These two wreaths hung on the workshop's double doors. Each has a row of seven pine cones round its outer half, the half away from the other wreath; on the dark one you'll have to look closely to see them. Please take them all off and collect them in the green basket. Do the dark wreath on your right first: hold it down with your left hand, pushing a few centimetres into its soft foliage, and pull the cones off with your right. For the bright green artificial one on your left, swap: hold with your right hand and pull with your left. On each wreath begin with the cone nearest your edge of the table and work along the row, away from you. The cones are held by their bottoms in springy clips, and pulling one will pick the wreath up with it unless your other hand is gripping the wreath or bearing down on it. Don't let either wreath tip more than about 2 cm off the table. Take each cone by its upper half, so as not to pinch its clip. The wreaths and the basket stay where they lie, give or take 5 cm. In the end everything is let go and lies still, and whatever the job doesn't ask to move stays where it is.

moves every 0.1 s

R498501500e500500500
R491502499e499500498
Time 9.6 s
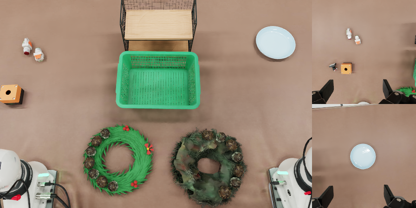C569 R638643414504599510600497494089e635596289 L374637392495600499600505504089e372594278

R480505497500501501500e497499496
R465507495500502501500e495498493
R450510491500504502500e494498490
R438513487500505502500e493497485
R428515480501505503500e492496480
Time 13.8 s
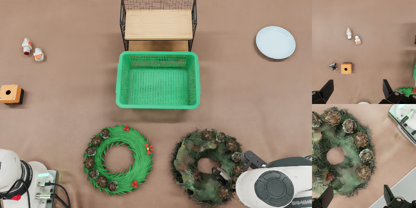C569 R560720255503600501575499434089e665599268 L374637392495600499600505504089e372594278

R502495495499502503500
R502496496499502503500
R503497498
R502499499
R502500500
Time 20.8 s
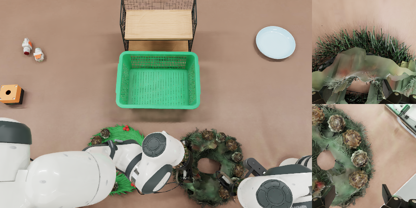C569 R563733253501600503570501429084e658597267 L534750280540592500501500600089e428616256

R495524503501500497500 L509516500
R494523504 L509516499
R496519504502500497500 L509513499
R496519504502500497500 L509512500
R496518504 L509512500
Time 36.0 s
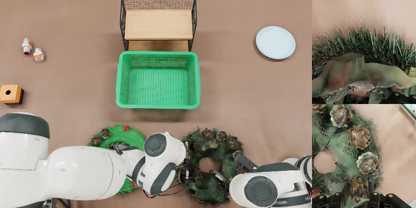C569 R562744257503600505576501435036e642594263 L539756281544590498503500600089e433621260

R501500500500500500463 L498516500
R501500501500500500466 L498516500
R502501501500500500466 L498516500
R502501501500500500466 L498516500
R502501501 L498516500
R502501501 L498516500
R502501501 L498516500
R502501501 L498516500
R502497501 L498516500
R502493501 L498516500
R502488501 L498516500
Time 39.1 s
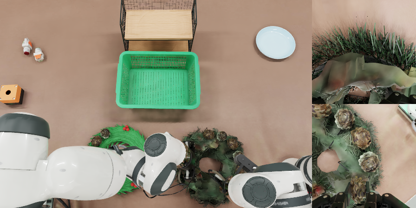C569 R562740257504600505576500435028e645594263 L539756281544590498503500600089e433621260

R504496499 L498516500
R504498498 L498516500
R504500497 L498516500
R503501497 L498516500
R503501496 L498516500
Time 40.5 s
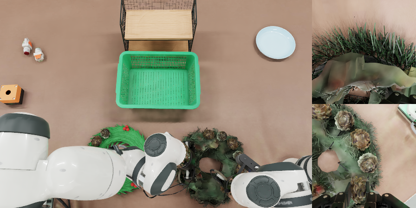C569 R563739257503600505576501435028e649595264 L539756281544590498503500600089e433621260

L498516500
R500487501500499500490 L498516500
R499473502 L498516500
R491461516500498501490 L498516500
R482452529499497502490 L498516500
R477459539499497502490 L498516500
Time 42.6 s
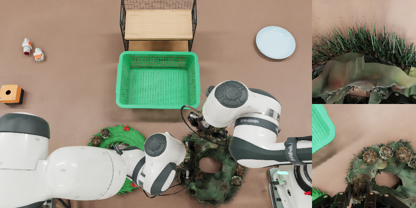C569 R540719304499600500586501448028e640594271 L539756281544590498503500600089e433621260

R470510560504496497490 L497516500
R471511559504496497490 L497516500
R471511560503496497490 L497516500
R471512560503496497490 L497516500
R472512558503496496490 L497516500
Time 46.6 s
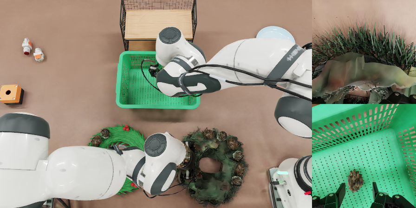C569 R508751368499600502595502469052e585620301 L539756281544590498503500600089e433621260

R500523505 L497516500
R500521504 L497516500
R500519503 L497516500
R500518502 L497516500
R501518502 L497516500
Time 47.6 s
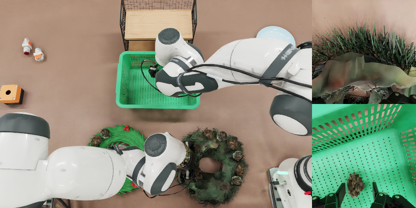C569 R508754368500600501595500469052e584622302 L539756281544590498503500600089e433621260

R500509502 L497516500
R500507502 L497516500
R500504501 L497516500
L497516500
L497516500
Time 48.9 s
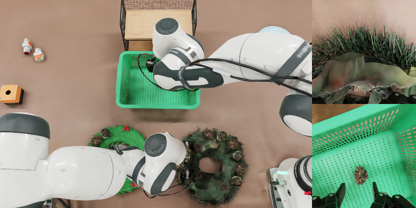C569 R506740368500600501594501467052e588617299 L539756281544590498503500600089e433621260

R537446457507506494500 L497516500
R542462452507506495500 L497516500
R544476453506506495500 L497516500
R545486455506506495500 L497516500
R543491456507506496500 L497516500
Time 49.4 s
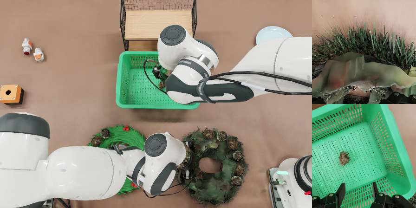C569 R515728352505600505592497461052e600605289 L539756281544590498503500600089e433621260

R541494457507505497500 L497516500
R540495457508505498507 L497516500
R539495456508505498507 L497516500
R538495456507505498507 L497516500
R538495455507505499500 L497516500
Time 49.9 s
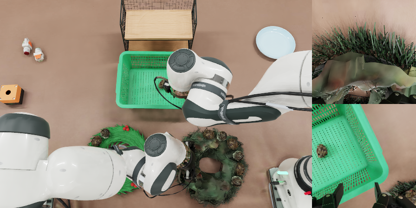C569 R525728337511599509590495456059e609599282 L539756281544590498503500600089e433621260

R537495455507504499500 L497516500
R537495456507504500500 L497516500
R536495455507504500500 L497516500
R537494455507504500500 L497516500
R536494456507504500500 L497516500
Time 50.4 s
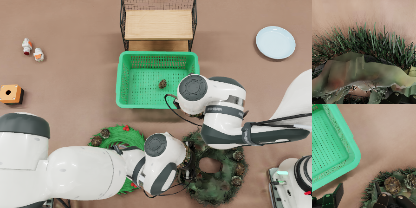C569 R535728322514598513587494451059e619596277 L539756281544590498503500600089e433621260

R537494456507504500507 L497516500
R538494456507504499507 L497516500
R538494458507503499507 L497516500
R538495458507503500500 L497516500
R538495459507502500500 L497516500
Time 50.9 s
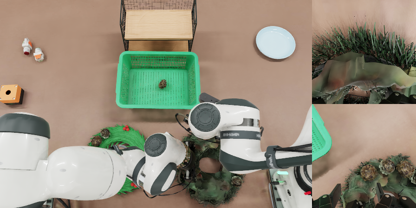C569 R544728306517597516585493448066e629594273 L539756281544590499503500600089e433621260

R538495460506502501500 L497516500
R538495460506502501500 L497516500
R538495460505501502500 L497516500
R537495460504501502500 L497516500
R537495458503501503507 L497516500
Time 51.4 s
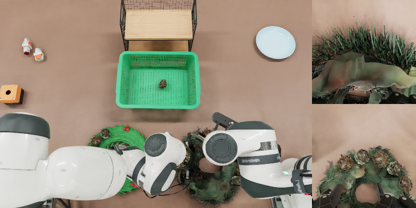C569 R554728291519596520585494447066e639594269 L539756281544590499503500600089e433621260

R537496456502502503507 L497516500
R537497457502502503507 L497516500
R537499457502502503500 L497516500
R537500457501502503500 L497516500
R536501459501502503500 L497516500
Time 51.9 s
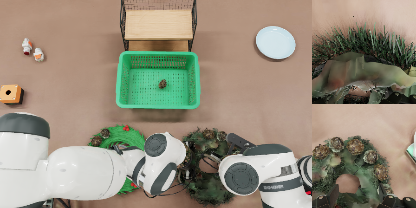C569 R563729275519596520585494447074e649595267 L539756281544590499503500600089e433621260

R534509463501502503500 L497516500
R530514468502502503500 L497516500
R527518474502502503500 L497516500
R521517480501502504500 L497516500
R515518488501502504500 L497516500
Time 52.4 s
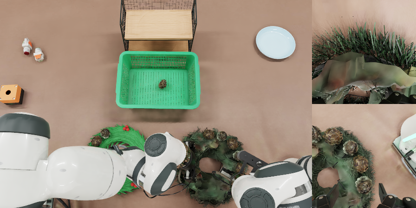C569 R571733264519596521585494447074e653595267 L539756281544590499503500600089e433621260

R510518494500502504500 L497516500
R508518497500502503500 L497516500
R507518497500502502500 L497516500
R506518497 L497516500
R505518498 L497516500
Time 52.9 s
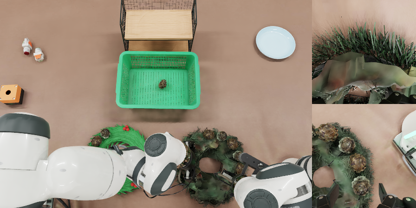C569 R572737263517596520585495448074e651595266 L539756281544590499503500600089e433621260

R505517499 L497516500
R505517500502502501500 L497516500
R505514501502502502500 L497516500
R505511502502502502500 L497516500
R504508504502502502500 L497516500
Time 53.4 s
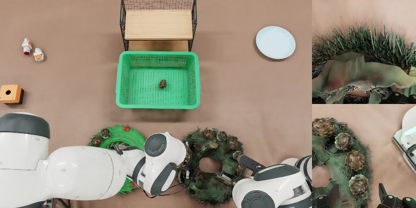C569 R573740262518596519585495447074e647594266 L539756281544590499503500600089e433621260

R504506504502502502500 L497516500
R504506505502502502500 L497516500
R504506504502501502500 L497516500
R504506504502501502500 L497516500
R504506504502501502500 L497516500
R504506504502501502500 L497516500
R504506504502501502500 L497516500
R504505504 L497516500
R503503504 L497516500
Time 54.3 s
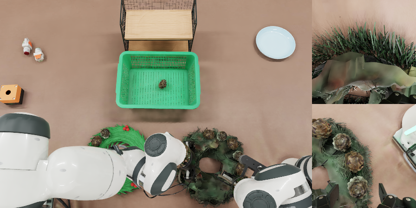C569 R574742262517597519584496446074e647594266 L539756281544590499503500600089e433621260

R501501503 L497516500
R499500503 L497516500
R499499502 L497516500
R499499502 L497516500
R499499502 L497516500
R499499502 L497516500
R499499502 L497516500
R499499502 L497516500
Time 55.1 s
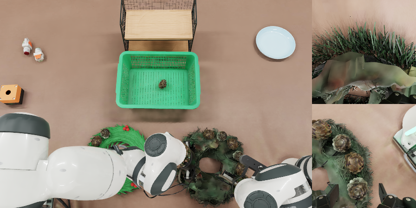C569 R574742263517596520584497446074e647594266 L539756281544590499503500600089e433621260

L497516500
L497516500
L497516500
R500500500500500500460 L497516500
R500500500500500500460 L497516500
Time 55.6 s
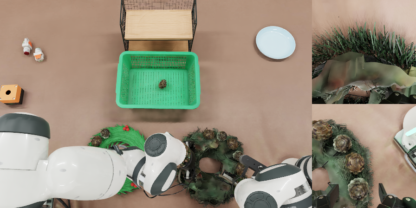C569 R574742263517596521584497446065e647594266 L539756281544590499503500600089e433621260

R500500500500500500460 L497516500
R500500500500500500460 L497516500
R500500500500500500460 L497516500
R500500500500500500467 L497516500
R500500500500500500469 L497516500
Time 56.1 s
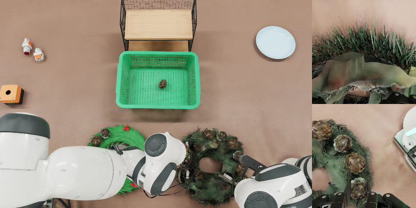C569 R574742263517596521584497446031e647594266 L539756281544590499503500600089e433621260

R500500500500500500469 L497516500
R500500500500500500469 L497516500
L497516500
L497516500
L497516500
L497516500
R501496500 L497516500
R501492500 L497516500
R502489500 L497516500
R502485500 L497516500
R502485500 L497516500
R502485500 L497516500
R501487499 L497516500
R501489498 L497516500
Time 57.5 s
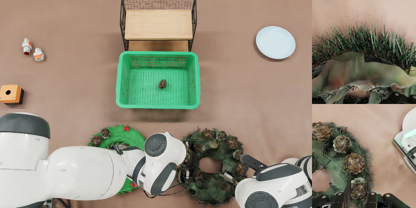C569 R574741264517596522584497446031e649595266 L539756281544590499503500600089e433621260

R501490498 L497516500
R501490498 L497516500
R501490498 L497516500
R501490498 L497516500
R501490497 L497516500
R500492497 L496516500
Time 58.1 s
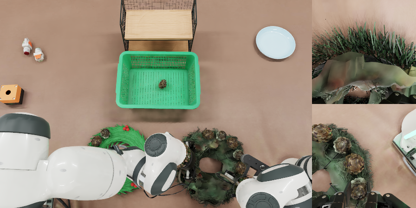C569 R574739264517596523584498446031e650595266 L539756281544590499503500600089e433621260

R499494497 L496516500
R501498497 L496516500
R502501496 L496516500
R503502496 L496516500
R503503496 L496516500
R503503496 L496516500
R503503496 L496516500
R503503496 L496516500
R503503496 L496516500
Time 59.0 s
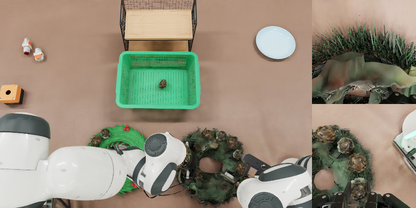C569 R573737264516596523584499446031e653595267 L539756281544590499503500600089e433621260

R503503496 L496516500
R503503497 L496516500
R502503498 L496516500
R502502499 L496516500
R502502499 L496516500
R502502499 L496516500
R501502499 L496516500
R501502499 L496516500
R501502500 L496516500
R501502500 L496516500
R501502500 L496516500
R501502500 L496516500
R501502500 L496516500
R498490505 L496516500
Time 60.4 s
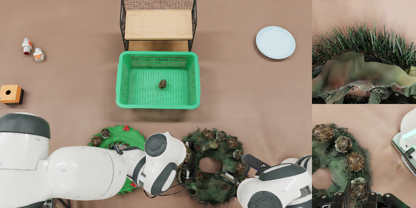C569 R574737263517596521584497446031e653596267 L539756281544590499503500600089e433621260

R494477509 L496516500
R485472520 L496516500
R476470530 L496516500
R472474538 L496516500
R470480547 L496516500
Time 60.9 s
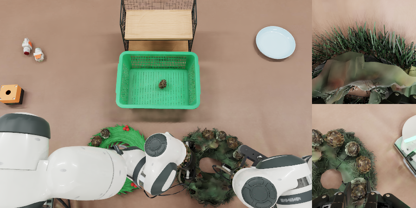C569 R570731269517597518584495446031e656596268 L539756281544590499503500600089e433621260

R468485552504500501490 L496516500
R468488552504500500490 L496516500
R467492552504500499490 L496516500
R466495552504499498490 L496516500
R465498551504499498490 L496516500
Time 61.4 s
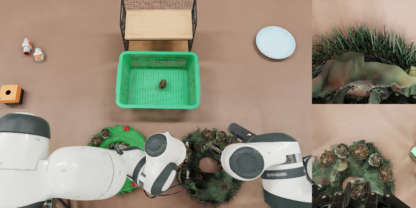C569 R561725284515597517584497445031e652595267 L539756281544590499503500600089e433621260

R464500552504499498490 L496516500
R463501552503498499490 L496516500
R463501552503498499490 L496516500
R463501553502496499490 L496516500
R462501554502495500490 L496516500
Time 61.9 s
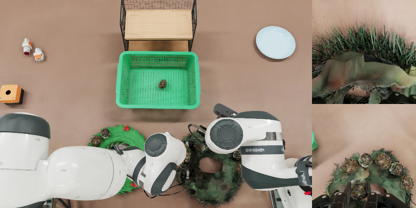C569 R551723298515598516585496447031e642594270 L539756281544590499503500600089e433621260

R462501554502494500490 L496516500
R463502555502493501490 L496516500
R463502555501493501490 L496516500
R464502555501493501490 L496516500
R464502554501493500490 L496516500
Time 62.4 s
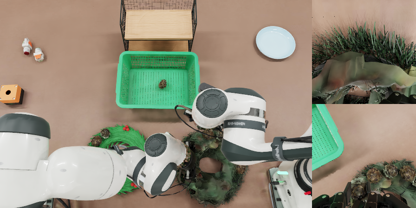C569 R540721314511598514589497454031e632594273 L539756281544590499503500600089e433621260

R464503553500493500490 L496516500
R463503551499493501490 L496516500
R463504550498493501490 L496516500
R463504550497493501490 L496516500
R463505550497493501490 L496516500
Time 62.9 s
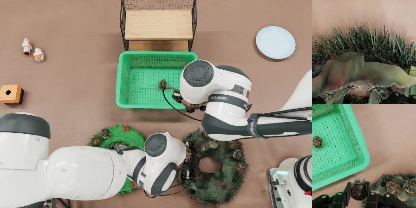C569 R530719329508599512593497463031e622595278 L539756281544590499503500600089e433621260

R463507550498493501490 L496516500
R463510551498493501490 L496516500
R464512550498494501490 L496516500
R465520549497494501490 L496516500
R466528548497494501490 L496516500
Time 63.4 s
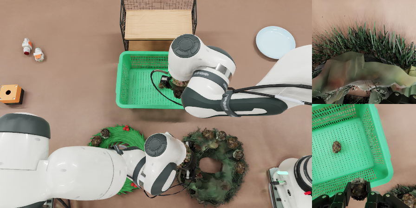C569 R519719343504600507596498472031e610599283 L539756281544590499503500600089e433621260

R468533545497494501490 L496516500
R470541541498494501490 L496516500
R472547537499494502490 L496516500
R473551533499494503490 L496516500
R477555526499494503490 L496516500
